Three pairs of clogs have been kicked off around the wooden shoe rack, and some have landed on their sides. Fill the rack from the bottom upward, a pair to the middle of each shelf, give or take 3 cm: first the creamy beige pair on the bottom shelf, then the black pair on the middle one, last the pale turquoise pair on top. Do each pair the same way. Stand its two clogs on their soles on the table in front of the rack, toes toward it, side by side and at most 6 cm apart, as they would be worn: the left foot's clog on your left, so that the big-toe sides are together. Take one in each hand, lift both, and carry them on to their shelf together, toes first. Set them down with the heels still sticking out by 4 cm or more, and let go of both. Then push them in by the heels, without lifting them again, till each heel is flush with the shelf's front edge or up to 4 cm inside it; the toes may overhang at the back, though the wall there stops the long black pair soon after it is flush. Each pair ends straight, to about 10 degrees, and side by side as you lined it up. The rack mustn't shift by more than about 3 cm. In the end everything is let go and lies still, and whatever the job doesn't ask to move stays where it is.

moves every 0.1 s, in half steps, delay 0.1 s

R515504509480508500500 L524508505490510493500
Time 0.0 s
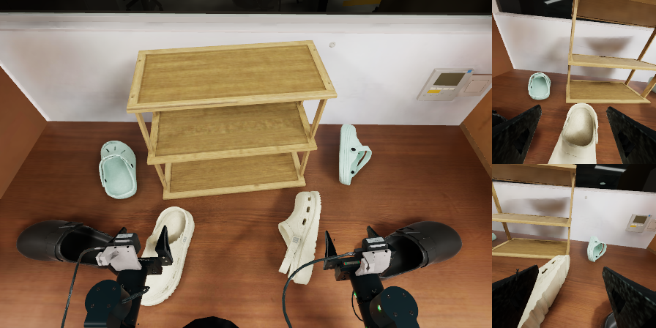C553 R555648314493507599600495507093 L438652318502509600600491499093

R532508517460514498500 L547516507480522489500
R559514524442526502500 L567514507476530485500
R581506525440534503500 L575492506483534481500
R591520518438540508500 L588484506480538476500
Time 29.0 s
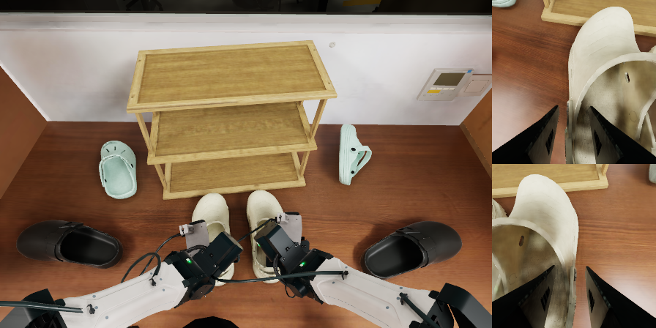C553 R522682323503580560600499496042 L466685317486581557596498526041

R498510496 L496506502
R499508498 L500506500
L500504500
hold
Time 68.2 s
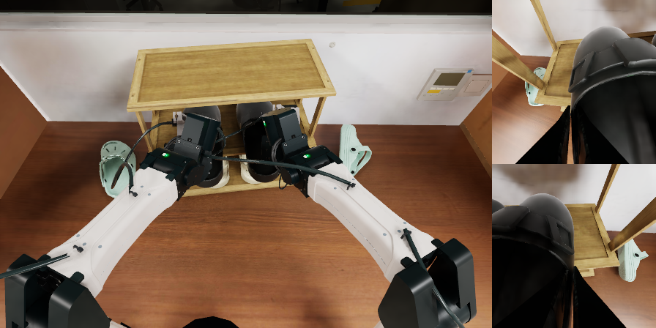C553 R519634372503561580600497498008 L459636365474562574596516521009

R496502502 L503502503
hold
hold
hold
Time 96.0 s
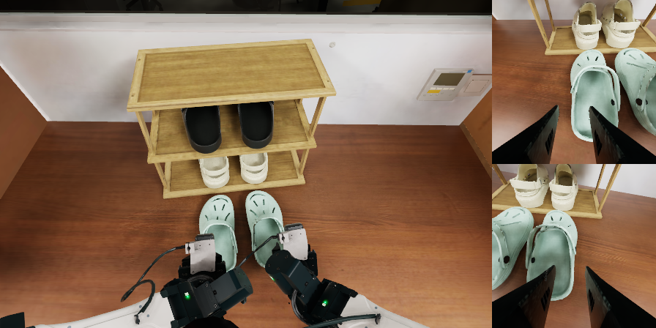C553 R522672318496560580599493511042 L470674311488560579599504511042

hold
hold
hold
R504528500496500495500 L494528501498502505500
R509558500493500490500 L485554500496502511500
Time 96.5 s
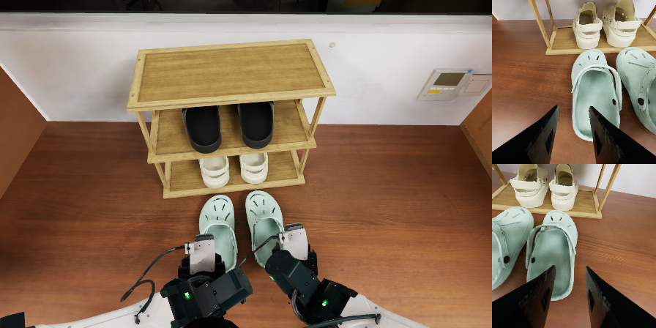C553 R522672318496560580599493511042 L469674311488560579599505512042

R510568502492498486500 L485560507495502513500
R507562506492498488500 L489550514496504511500
R500544515495498494500 L495536522498502505500
R499542518495498494500 L493536523496502506500
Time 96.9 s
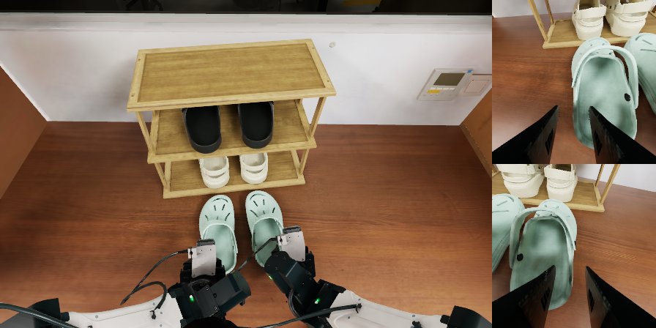C553 R523680319498561580599491510042 L468682312487560579599508511042

R498538521498496495500 L496532526495504504500
R495534524498496496500 L497530528496504502500
R495524524499496498500 L500520529498504501500
R495514522500496500500 L502512528498504501500
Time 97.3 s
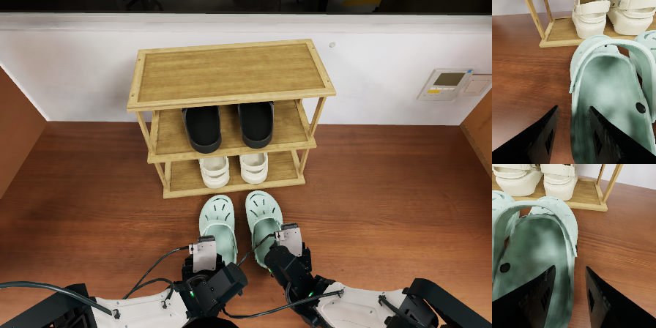C553 R522685324498559580599491509042 L468687316487559580599507511042

R493506514 L502506519
R494506507 L501504513
R495506502 L501504508
R495504502 L502502505
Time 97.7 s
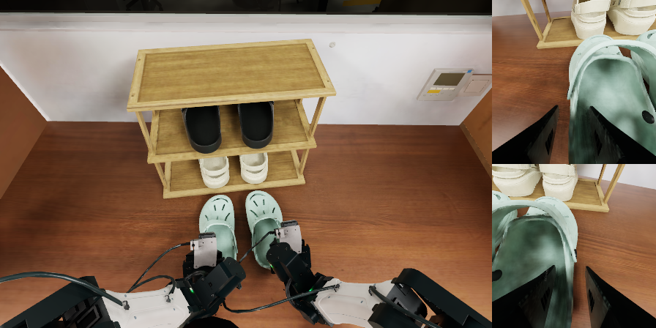C553 R522686326497559581599492510042 L468688319487558580599507511042

R495504502 L502502505
R495504502 L502502505
R495502502 L502502505
R495500504
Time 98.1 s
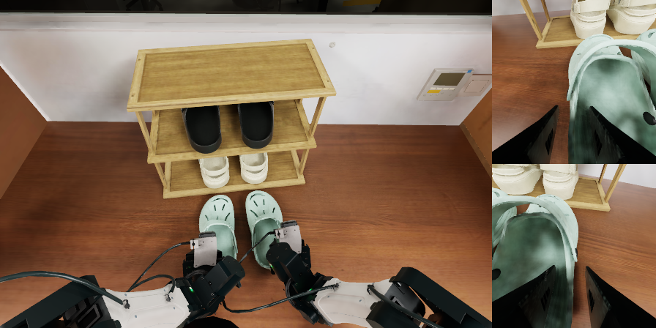C553 R522687326497559580599491511042 L468688319488559580599507510042

R495498504
R495498504
R495498504
R496498502
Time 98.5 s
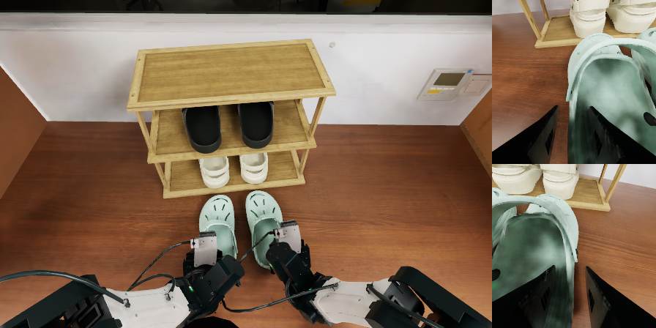C553 R522687326497559580599491511042 L468689320488560579599507509042

hold
hold
hold
hold
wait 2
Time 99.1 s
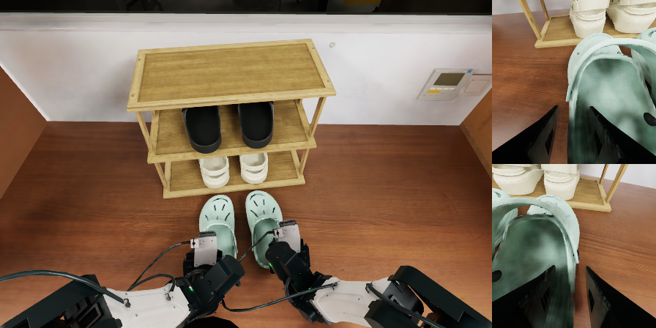C553 R522687327496559580599491511042 L468689320488560579599507509042

hold
R500498500500500500460 L500498500501500497460
R500498500500500500460 L500498500501500497460
R500498500502500499483 L500500500500500500483
R498498501503500501495 L501500497500502500495
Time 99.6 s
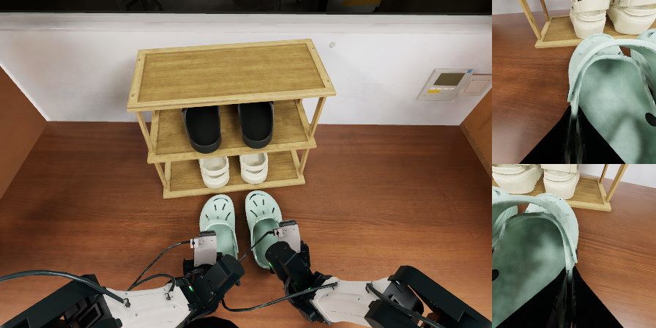C553 R522687327496560580599491511006 L468688320488559580599507510006

R498498501501500502495 L501500497500502500495
R500498500501500502495 L501500497500502500495
R483414516515500513495 L521426512511500486495
R466330533529500526495 L542352529524500470495
R466284533532502527495 L541304532526500471495
R476284524526502519495 L531290525523498479495
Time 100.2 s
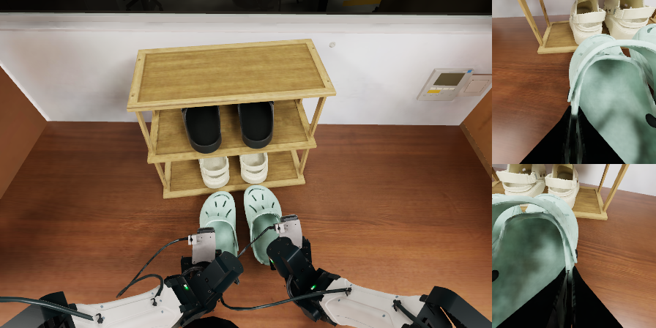C553 R520674328493556583599495511006 L470678321491558581600502509006

R497314503514504507495 L508306507514496492495
R504322498510504502495 L502310504514496496495
R503312501511506504495 L502300505515494493495
R501304502514506507495 L502296504516494493495
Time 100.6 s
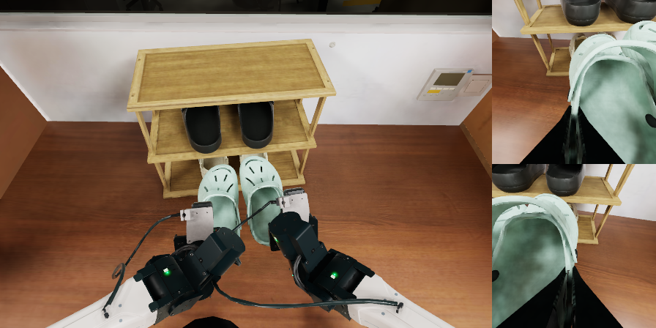C553 R519645328492554584599496511006 L471650322492557582600502509006

R501304502514506507495 L502294504517494490496
R504306500514506507495 L502300504516494491495
R504322500511506504495 L499318503513496494495
R504340500507504501495 L498330501510496498496
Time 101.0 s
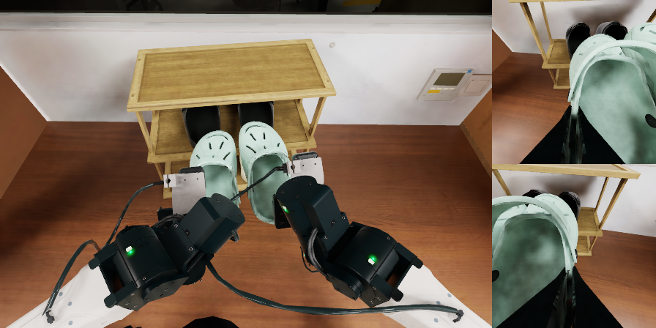C553 R519614328492551586599497511006 L471619322492554584600500509006

R507374497503504497495 L492360497507496501496
R509396496500504496495 L491382495506496504496
R512434492497504493495 L488422492503496507496
R512460492497504493495 L485446491501496508496
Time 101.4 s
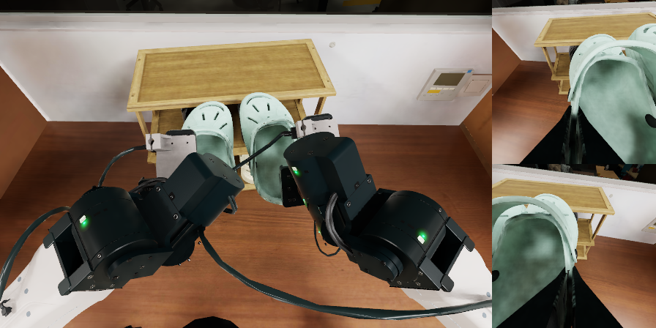C553 R521594327494553584599494511006 L470598321490555583599504509006

R509480496499504494495 L489468494503496503496
R504486500 L495476498506496499496
R503490501 L496480500508496499496
R504490500 L496480500508496499496
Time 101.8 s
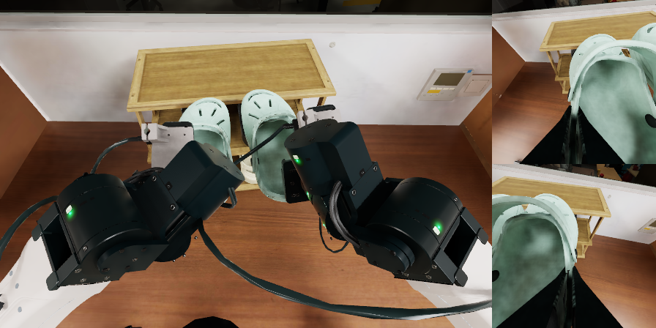C553 R521592326495555583599492511006 L469595320488556582599507509006

R504490500 L496482500506496499496
R504492500 L496482500506496499496
R504496500 L496484500506496499496
L497490499
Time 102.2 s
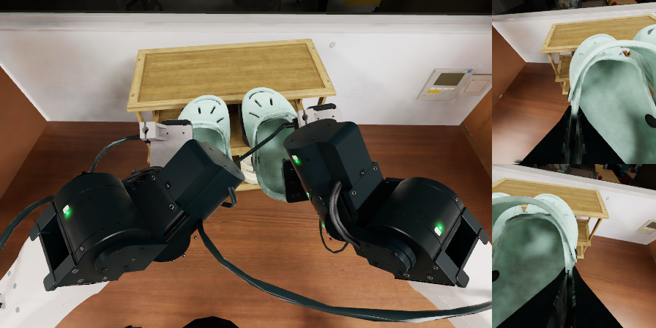C553 R521591326497554584599491510006 L469594320488555582599507510006

L497494499
hold
hold
hold
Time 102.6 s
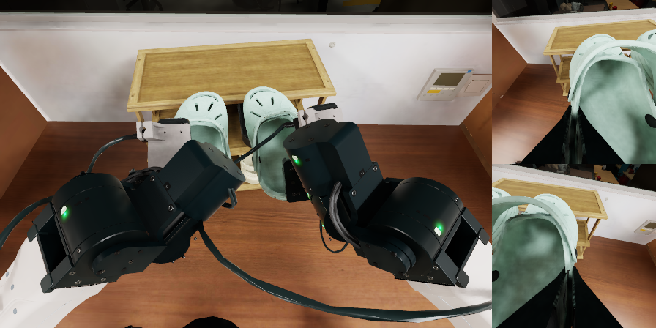C553 R522591326497554584599491509006 L468593320487554583599506511006

hold
R488502536 L502506530498502501496
R476504572498500501495 L503510560497502503496
R471506607500500500495 L499512595496502506496
R475508621 L496520614492506512496
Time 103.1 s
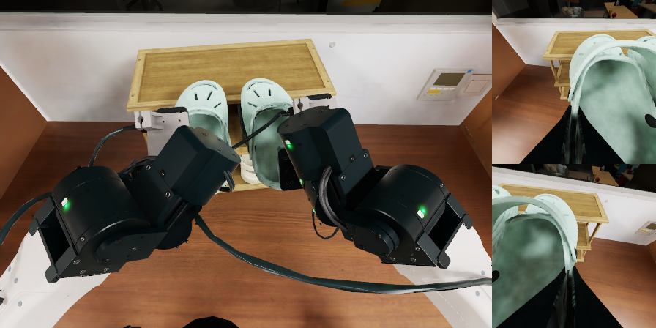C553 R520590333498553585599492507006 L468591326487551585599502514006

R481500623502494499495 L495522621491510513496
R482492620504492500495 L495518621492514512496
R484492615504492500495 L495508616497514508496
R485496614504492500495 L494500613500514504496
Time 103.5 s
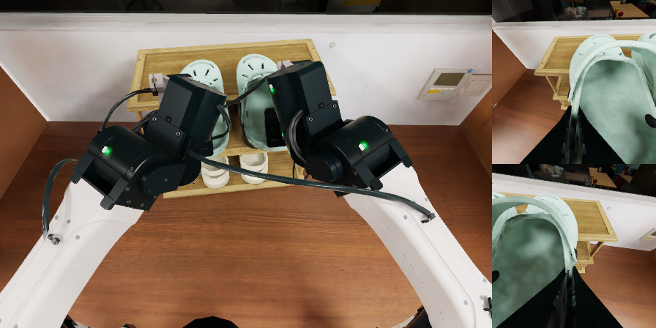C553 R517590354500552585600492504006 L466593347483551584598506517005

R491504598503492501495 L489500597500514504496
R497510580502490499495 L486504585499514503496
R500506553502490499495 L492502561501514502496
R499498538503492501495 L497496543504512498496
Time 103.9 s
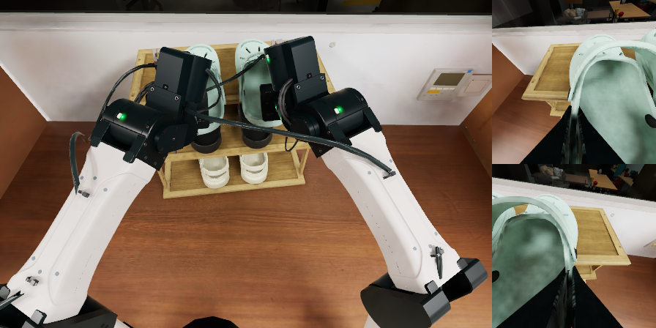C553 R516592369500551586600492505006 L463594363483550585598508516005

R499494522503492501495 L502494523504510498496
R498496514503494501495 L500496515501508497496
R500500511 L500496511501508497496
R500500511 L500494509501506497496
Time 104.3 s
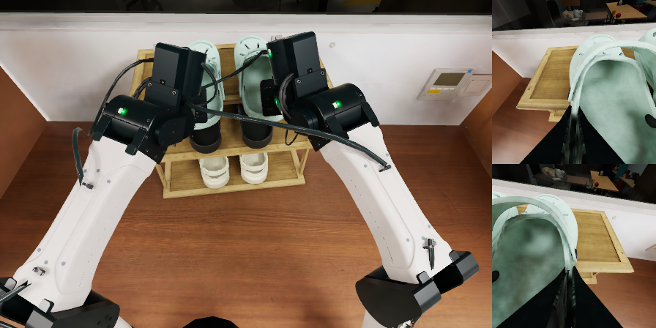C553 R516591371499550586599492506006 L463594366484550585599508514005

R500502509 L501496508501506497496
R500502509 L501494508501506497496
R501504506 L501496508
R500506504 L502498505
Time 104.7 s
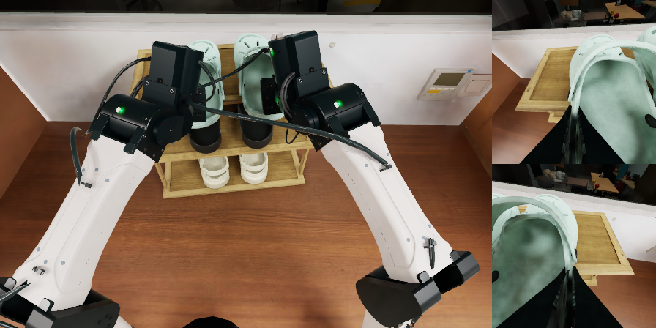C553 R516591372498550587599492507006 L463594366486550586599507512005

R499506503
R499506503
R499506503
R501506502
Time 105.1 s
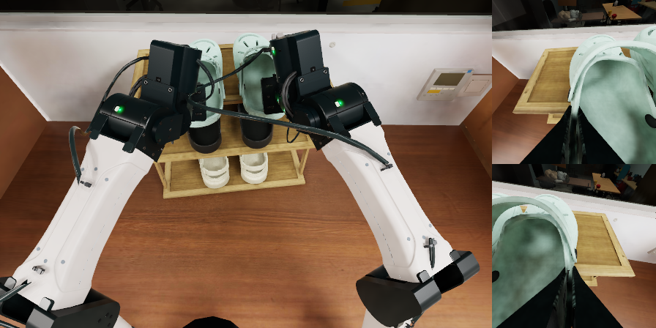C553 R516591372497550587599492508006 L463594367488550586599507510005

hold
hold
hold
R500500500500500500537 L497498499500498500538
R502500499500500500537 L497498499502498499538
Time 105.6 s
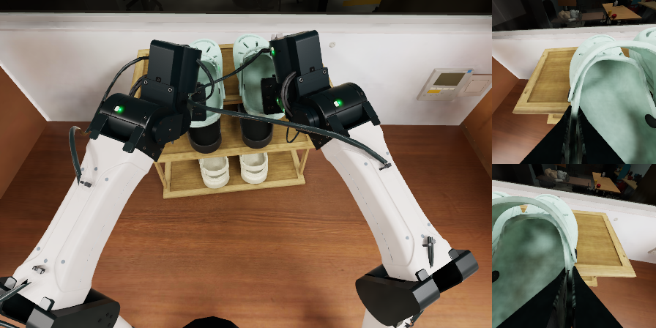C553 R516591373497550587599492508006 L463594367488550586599507510005

R501502497498500501523 L499500498500498500523
R500502496 L498510496
R506468469503500501500 L499472474502500499500
R511432442506500504500 L500436452509500496500
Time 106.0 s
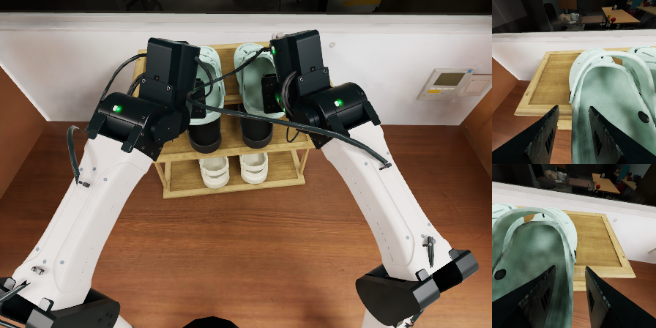C553 R516591373497550587599492508042 L463592367488549586599506511042

R508434405502496504500 L510436421505502496500
R504440378500492504500 L520458394497506497500
R485474373497488508500 L539494386493512494500
R472514385493484510500 L548514393495516489500
